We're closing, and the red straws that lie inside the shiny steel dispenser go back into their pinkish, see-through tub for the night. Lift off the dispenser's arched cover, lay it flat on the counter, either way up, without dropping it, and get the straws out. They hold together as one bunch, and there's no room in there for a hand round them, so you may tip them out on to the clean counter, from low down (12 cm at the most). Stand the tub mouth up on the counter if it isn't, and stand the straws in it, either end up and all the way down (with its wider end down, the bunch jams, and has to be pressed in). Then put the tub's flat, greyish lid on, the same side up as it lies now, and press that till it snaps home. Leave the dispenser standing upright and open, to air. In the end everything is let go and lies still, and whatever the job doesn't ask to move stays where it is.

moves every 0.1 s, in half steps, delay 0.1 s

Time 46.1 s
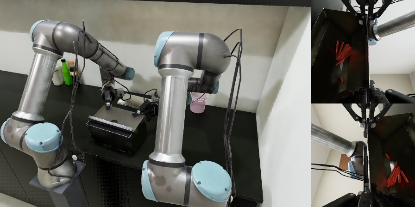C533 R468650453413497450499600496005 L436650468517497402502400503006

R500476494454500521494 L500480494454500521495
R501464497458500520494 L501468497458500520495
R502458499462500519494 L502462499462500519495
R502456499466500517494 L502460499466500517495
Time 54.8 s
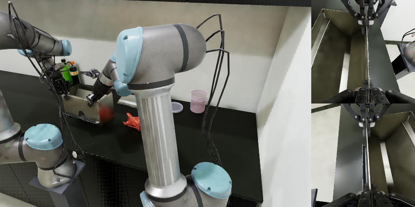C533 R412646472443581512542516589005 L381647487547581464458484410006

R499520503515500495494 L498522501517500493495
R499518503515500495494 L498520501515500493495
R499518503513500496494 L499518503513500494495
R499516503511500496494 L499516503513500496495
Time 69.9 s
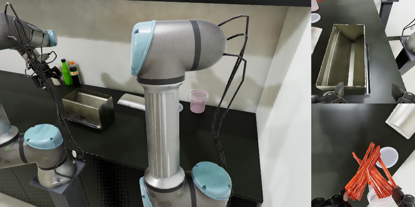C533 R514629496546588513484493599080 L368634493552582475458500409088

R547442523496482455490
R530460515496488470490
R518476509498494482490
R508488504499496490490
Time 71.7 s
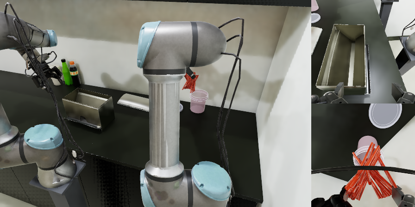C533 R549626516563576516475500597080 L368634493552582475458500409088

R598514531
R556508516
R528504508
R514502504
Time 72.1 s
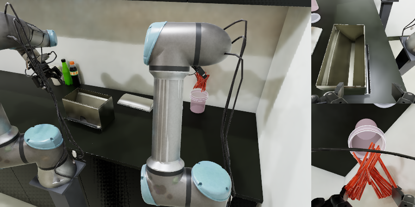C533 R564628521563576517474500597080 L368634493552582475458500409088

R507502502
R504500501
hold
hold
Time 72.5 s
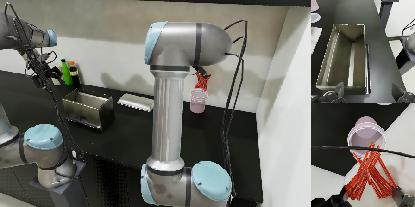C533 R565628522563576517474500597080 L368634493552582475458500409088

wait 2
R497512499
R497524499
R497536499
R497546499
R496550499
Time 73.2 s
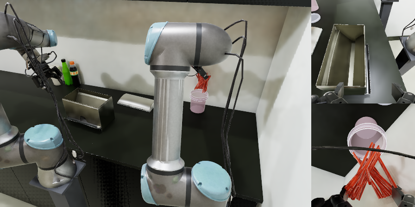C533 R565630521563576517475500597080 L368634493552582475458500409088

R496550499
R496550499
R496550499
R496552499
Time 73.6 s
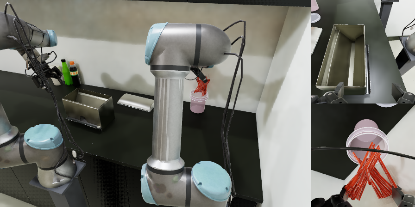C533 R565636521563576517475499597080 L368634493552582475458500409088

R496552499
R496550499
R496548499
R497538499
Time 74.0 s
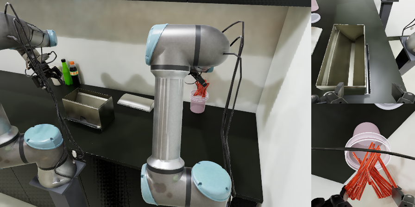C533 R564642521563576517475499597080 L368634493552582475458500409088

R497536499
R497532499
R497532499
R497530499
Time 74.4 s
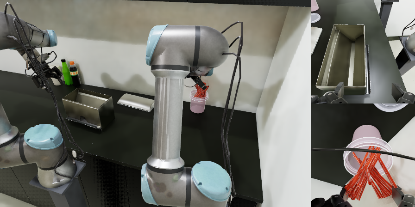C533 R564646521563576517475499597080 L368634493552582475458500409088

R496528501
R496526501
R496524501
R497522499
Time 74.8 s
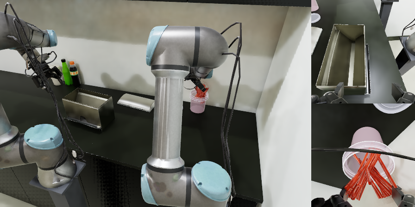C533 R564649522563576517475499597080 L368634493552582475458500409088

R497520499
R497520499
R497518499
R497516499
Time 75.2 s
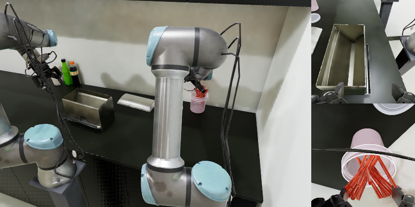C533 R564651522563576517475499597080 L368634493552582475458500409088

R497514499
R497512499
R497512499
R497510499
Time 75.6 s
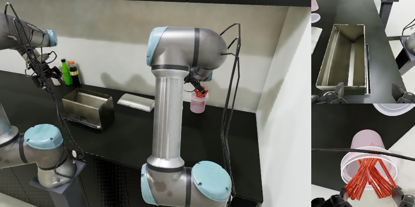C533 R564653521563576517475499597080 L368634493552582475458500409088

R497510499
R497510499
R498510501
R498510501
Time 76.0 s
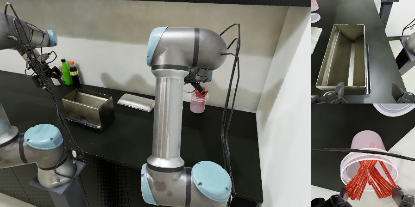C533 R564654521563576517475499597080 L368634493552582475458500409088

R498510501
R497510499
R497510499
R497510499
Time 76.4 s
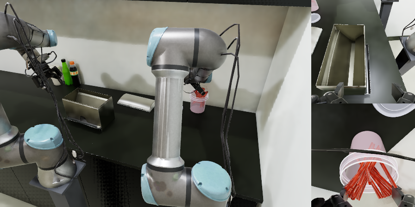C533 R564655522563576517475499597080 L368634493552582475458500409088

R497508499
R497506499
R497504499
hold
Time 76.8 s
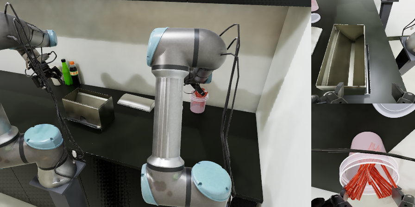C533 R564656521563576517474500597080 L368634493552582475458500409088

hold
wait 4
R500500500499500498514
R500500500499500498507
R500500500499500498507
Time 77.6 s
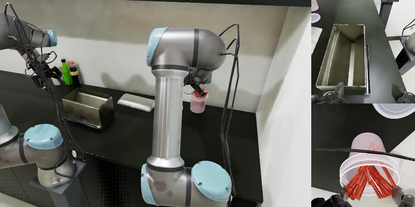C533 R564656521563576517474500597080 L368634493552582475458500409088

R501500502500500500507
R501498502500500500507
hold
hold
